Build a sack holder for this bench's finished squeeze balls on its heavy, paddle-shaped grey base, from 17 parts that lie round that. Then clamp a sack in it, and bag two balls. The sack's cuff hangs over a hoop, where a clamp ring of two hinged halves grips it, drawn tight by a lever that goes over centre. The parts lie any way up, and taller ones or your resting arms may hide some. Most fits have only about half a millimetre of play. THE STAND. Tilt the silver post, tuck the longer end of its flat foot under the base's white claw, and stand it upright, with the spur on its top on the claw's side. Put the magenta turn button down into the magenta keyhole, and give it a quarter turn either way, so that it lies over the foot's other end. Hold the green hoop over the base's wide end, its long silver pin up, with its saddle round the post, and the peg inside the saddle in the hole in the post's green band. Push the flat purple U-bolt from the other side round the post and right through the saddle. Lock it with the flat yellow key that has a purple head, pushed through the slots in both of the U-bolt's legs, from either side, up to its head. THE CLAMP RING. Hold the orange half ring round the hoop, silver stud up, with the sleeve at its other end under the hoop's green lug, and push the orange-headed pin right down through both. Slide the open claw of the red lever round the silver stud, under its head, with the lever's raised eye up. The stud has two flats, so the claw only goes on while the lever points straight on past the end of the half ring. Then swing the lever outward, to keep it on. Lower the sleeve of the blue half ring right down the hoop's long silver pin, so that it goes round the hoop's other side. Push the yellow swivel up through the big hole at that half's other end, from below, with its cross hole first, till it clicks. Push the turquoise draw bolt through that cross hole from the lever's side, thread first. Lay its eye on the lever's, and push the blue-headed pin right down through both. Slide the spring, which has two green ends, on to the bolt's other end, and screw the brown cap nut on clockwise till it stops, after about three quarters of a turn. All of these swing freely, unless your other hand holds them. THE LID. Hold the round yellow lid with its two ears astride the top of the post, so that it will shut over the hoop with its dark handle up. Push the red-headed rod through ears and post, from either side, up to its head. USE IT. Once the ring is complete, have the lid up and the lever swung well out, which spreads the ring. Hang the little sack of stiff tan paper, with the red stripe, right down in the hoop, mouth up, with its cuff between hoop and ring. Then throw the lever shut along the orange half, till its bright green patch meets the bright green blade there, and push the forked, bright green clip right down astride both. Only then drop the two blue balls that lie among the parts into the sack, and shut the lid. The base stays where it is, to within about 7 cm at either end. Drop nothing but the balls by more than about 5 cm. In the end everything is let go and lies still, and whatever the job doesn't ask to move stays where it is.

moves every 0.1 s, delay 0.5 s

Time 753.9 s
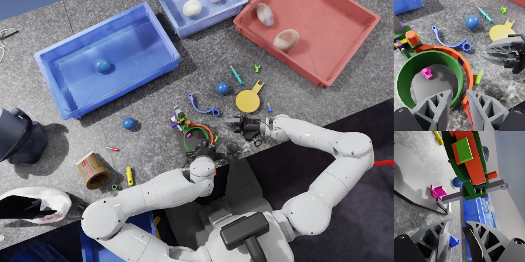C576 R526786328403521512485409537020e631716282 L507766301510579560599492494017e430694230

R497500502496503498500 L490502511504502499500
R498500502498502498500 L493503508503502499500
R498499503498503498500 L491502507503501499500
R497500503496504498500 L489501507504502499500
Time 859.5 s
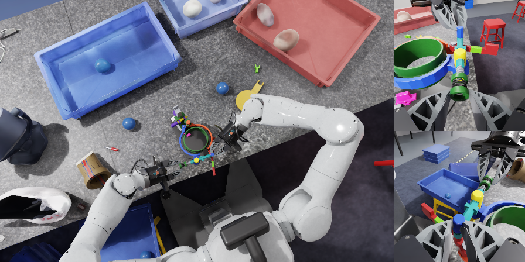C576 R514770289440553439427496568013e605686295 L482775278578553534535508407021e420688197

L504500501
L504500501
L504501501
L504501501
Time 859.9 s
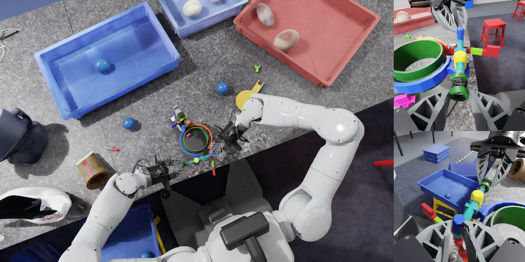C576 R514770289440553439427496568013e605686295 L484775279578553534535509407021e421687198

L504500501
L504500501
L504500501
L503500500
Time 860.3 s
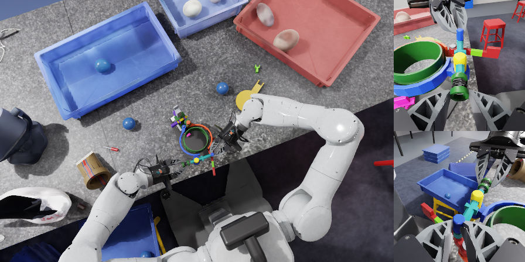C576 R514770289440553439427496568013e605686295 L485775279578553534535509407021e421687199

L504500501
L505500501
L504500501
L502500500
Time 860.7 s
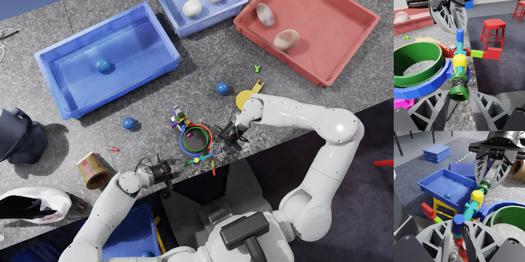C576 R514770289440553439427496568013e605686295 L486775280578553534535509407021e421687200

hold
hold
hold
L502500501
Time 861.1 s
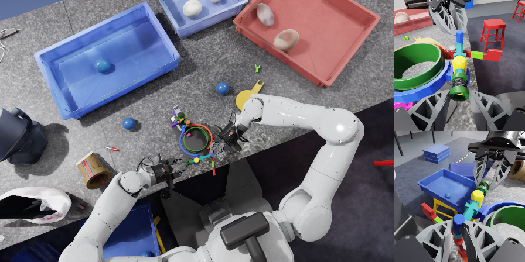C576 R514770289440553439427496568013e605686295 L487775280578553534535508407021e421687201

L504500502
L505500502
L504500501
L504500501
L504501502
L504501502500501499490
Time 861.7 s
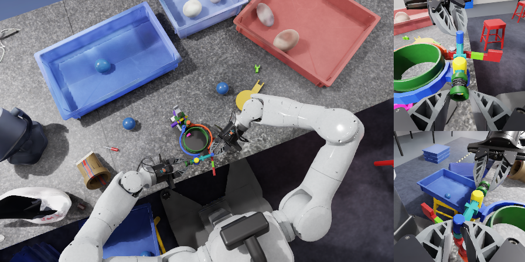C576 R514770289440553439427496568013e605686295 L488775280578553534535508407021e421687201

L504500502
L503500501
L503500501
L504500502
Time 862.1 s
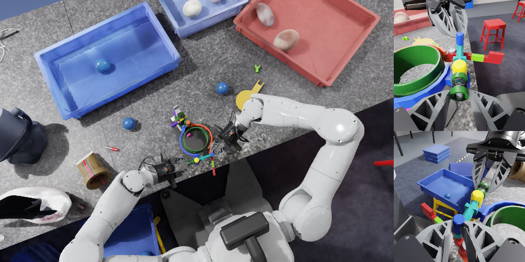C576 R514770289440553439427496568013e605686295 L490775281578553534535508407021e421687202

L505500502
L505500502
L504500501
L502499501
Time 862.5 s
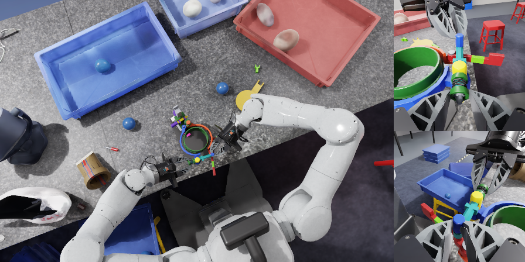C576 R514770289440553439427496568013e605686295 L491775281579552533534508406021e422687204

hold
hold
hold
L501500500500500500514
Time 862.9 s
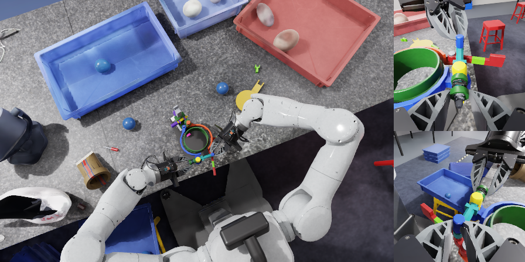C576 R514770289441553439427496568013e605686295 L492775282579552533534508406021e422687205

L501500500500500500511
L501500500500500500508
hold
hold
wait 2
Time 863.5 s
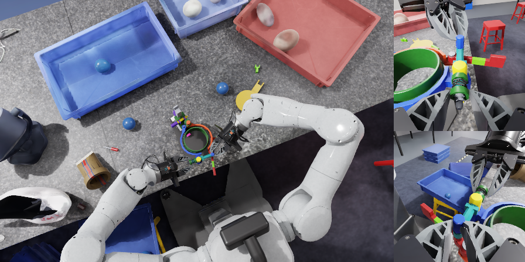C576 R514770289440553439427496568013e605686295 L492775282579552533534508406031e422687205

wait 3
L495497498
L490494496
L487492496
L487491496
L487491496
L487492497
L487492497
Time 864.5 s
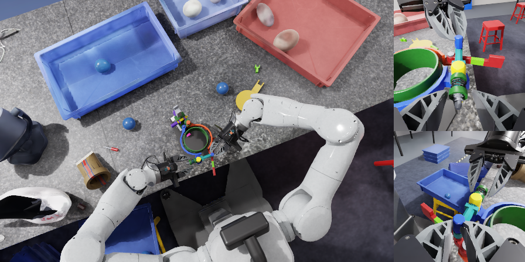C576 R514770289440553439427496568013e605686295 L491774281579552532534508406031e422687203

L489493498
L494496500
L497499500
hold
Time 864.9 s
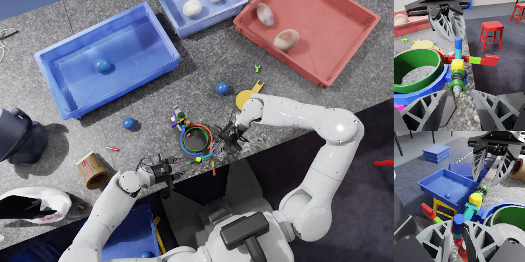C576 R514770289440553439427496568013e605686295 L486771279579552532534507406031e421686198

hold
L498499503501499500500e500501499
L493498509502495499500e498506494
L486497516505489497500e496512487
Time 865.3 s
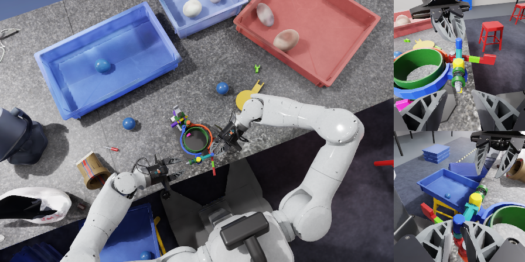C576 R514770289440553439427496568013e605686295 L484769278579552533534508406031e421686195

L478497522507483495500e494518480
L469497525509479494500e494524474
L459497526510474494500e496529468
L448497525510470493500e499533463
L438499518510467492500e502537460
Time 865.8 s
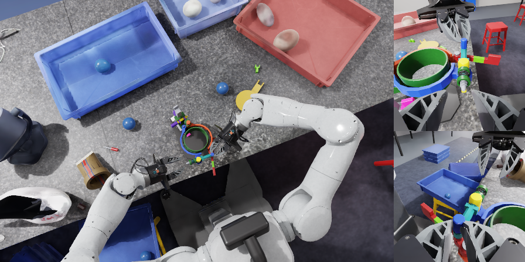C576 R514770289440553439427496568013e605686295 L482769281577550538539510409031e420688193

L426502510509464492500e508539457
L418506499508461492500e513540455
L412511485508459493500e519540455
L410518468506458493500e526538455
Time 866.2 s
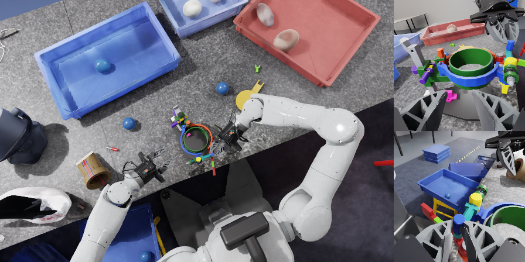C576 R514770289440553439427496568013e605686295 L467767292562537569569517429031e419698181

L415522455504458493500e530538458
L421526442503459494500e535534461
L431530431502461494500e538530465
L442532423500462494500e539526469
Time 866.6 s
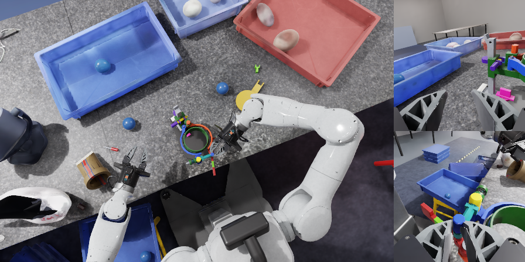C576 R514770289440553439427496568013e605686295 L429769294511520597598514487031e424716162

L454532420499465494500e539522473
L467529423499469495500e537518478
L478526430498474496500e533514483
L487522441498479497500e528510487
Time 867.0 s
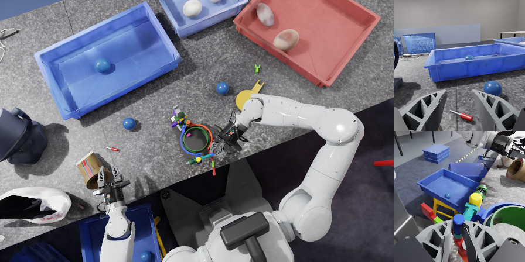C576 R514770289440553439427496568013e605686295 L398778275460516590592506539031e435728147

L493515456498484498500e521507491
L497509474499491498500e512504495
L500503491500497499500e505501498
hold
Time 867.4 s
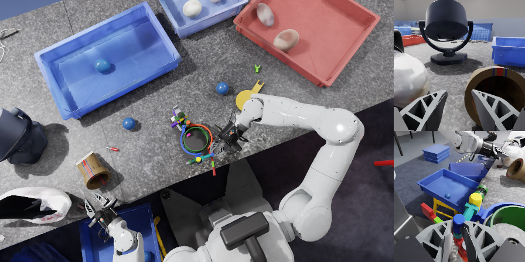C576 R514770289440553439427496568013e605686295 L379792239421523557559501581031e451737136

hold
hold
hold
L500506500
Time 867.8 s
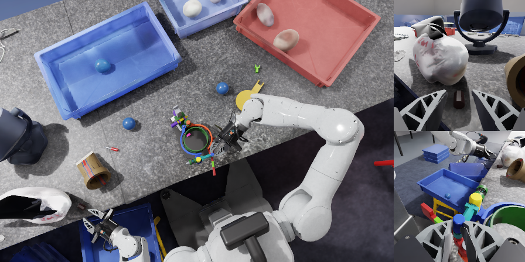C576 R514770289440553439427496568013e605686295 L377796227414526544546501589031e458740133

L500512500
L500516500
L499515500
L499514500
L500513500
L500512500
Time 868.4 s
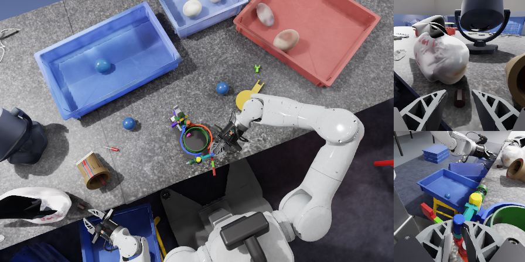C576 R514770289440553439427496568013e605686295 L377798226414526544546501589031e458741134

L500510500
L498508501
L497508502
L497507502
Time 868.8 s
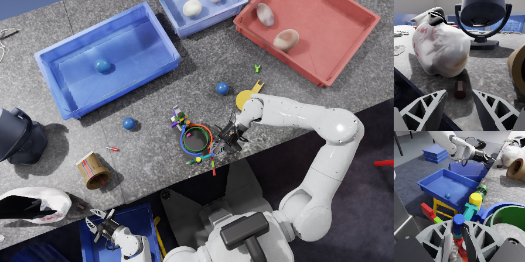C576 R514770289440553439427496568013e605686295 L377804226414526544546501589031e458744136

L498506501
L498505501
L498505501
L498505502
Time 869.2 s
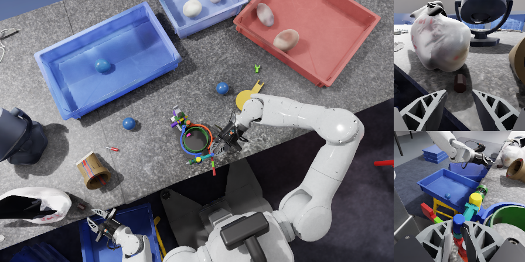C576 R514770289440553439427496568013e605686295 L377807227414526544546501589031e458746137

L498504501
L498504501
L498504501
L498504501
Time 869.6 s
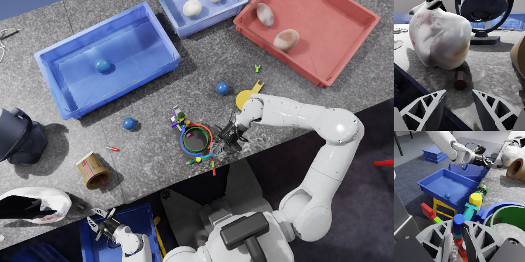C576 R514770289440553439427496568013e605686295 L376810227414526544546501589031e457747138

L498503501
L498504501
L498504501
L499504501
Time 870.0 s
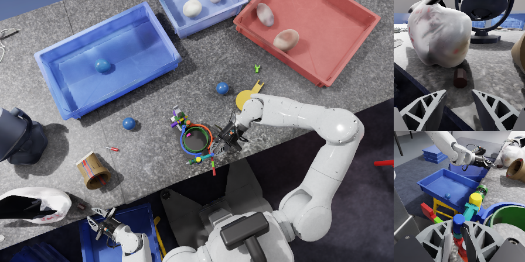C576 R514770289440553439427496568013e605686295 L375812227414526544546501589031e457749139

L499503501
L498504502
L498502501
hold
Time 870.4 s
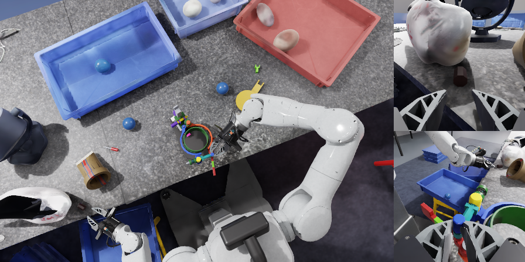C576 R514770289440553439427496568013e605686295 L375813228414526544546501589031e457750140

hold
hold
hold
L496499502
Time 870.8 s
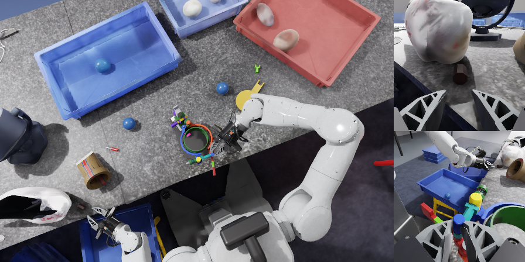C576 R514770289440553439427496568013e605686295 L374815228414526544546501589031e457751141

L493498504
L491497505
L491497505501500499500
L493498504
L494499503
L494501503
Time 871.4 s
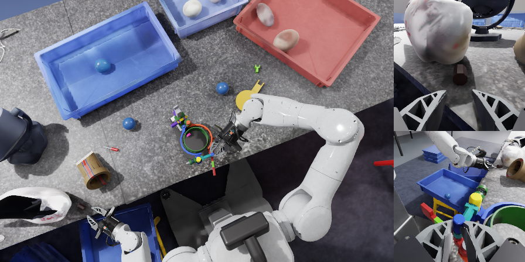C576 R514770289440553439427496568013e605686295 L373814229414526544546501589031e456751141

L494501503
L495502503
L495502503
L495502502
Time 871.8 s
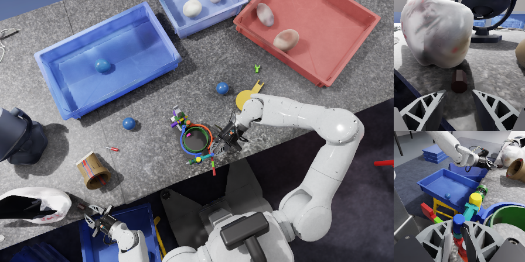C576 R514770289440553439427496568013e605686295 L370814230414526544546499589031e455751143

L496501502
L496501502
L498501502
L497501502
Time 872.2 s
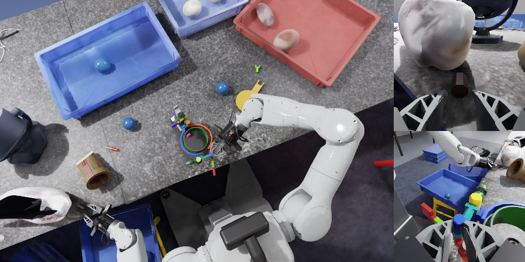C576 R514770289440553439427496568013e605686295 L368814231414526544546499589031e454752144

L497502502
L496502502
L497502502
L497501502
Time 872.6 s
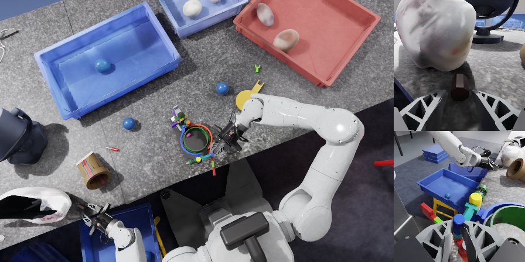C576 R514770289440553439427496568013e605686295 L366814232414526544546499589031e454753145

L497501502
L496501502
L497502501
L498501501500500500469
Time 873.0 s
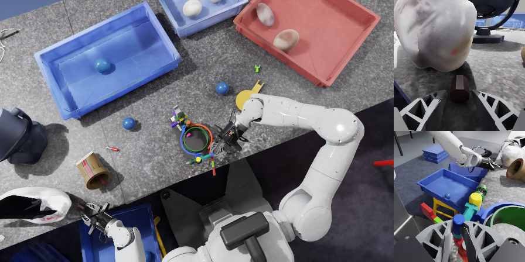C576 R514770289440553439427496568013e605686295 L365815233414526544546499589031e453753146

L500501501500500500469
L500500500500501500478
L500500500500500500478
L499500499500500500478
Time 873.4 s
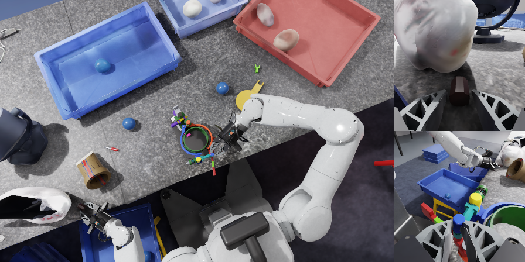C576 R514770289440553439427496568013e605686295 L364815233414526544546499589031e453754147

hold
hold
hold
hold
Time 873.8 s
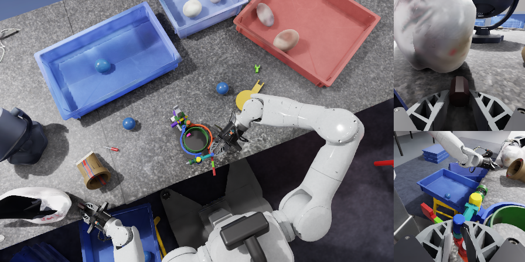C576 R514770289440553439427496568013e605686295 L364815233414526545546500589023e453754147

L501494500
L501488499
L502485500
L502485500
L502485500
L502488500
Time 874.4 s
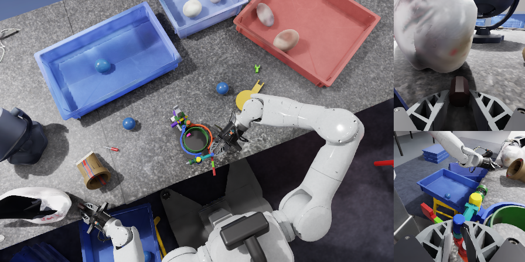C576 R514770289440553439427496568013e605686295 L364815233414526545546499589023e453754147

L506492498
L511495495
L513496494
L512496494
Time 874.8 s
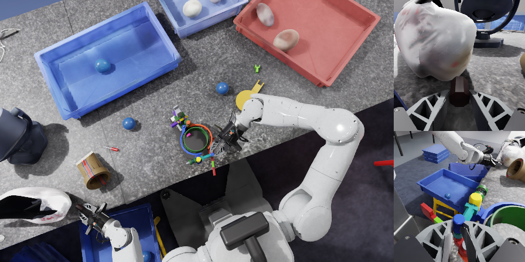C576 R514770289440553439427496568013e605686295 L364808233414525545546499589023e452750144

L511495495
L510495496
L508497497
L507498497
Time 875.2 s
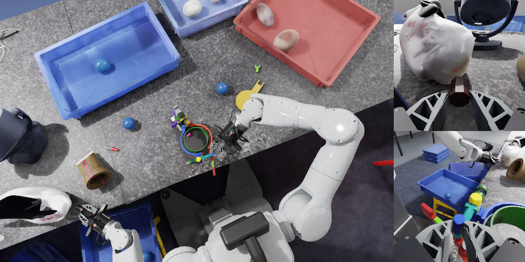C576 R514770289440553439427496568013e605686295 L367806232414526545546499589023e453748141

L507498497
L507497497
L506497497
L505498498
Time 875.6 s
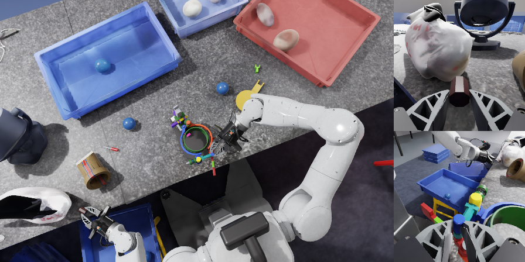C576 R514770289440553439427496568013e605686295 L371804230415526545546499589023e455746138

L505498498
L505498498
L505498498
L504498498
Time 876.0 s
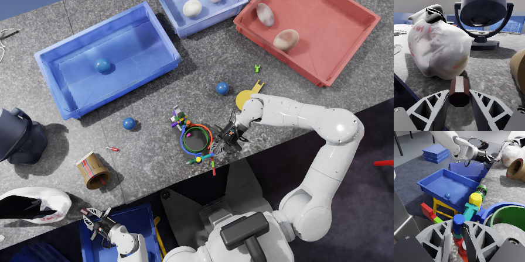C576 R514770289440553439427496568013e605686295 L374803228415526545546499589023e456745137

L504499499
L504499499
L505498499
L505499498
